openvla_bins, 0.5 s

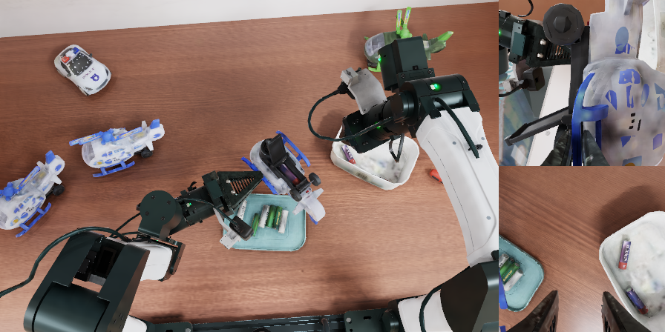R 189 -60 763, -27 12 96, 86 -41 29, 28. L 12 23 751, 91 -41 10, 3 30 95, 6. Camera 900, 0 -32 -95

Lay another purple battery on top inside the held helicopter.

156 128 178 115 129 142 76 128 128 128 128 128 128 0
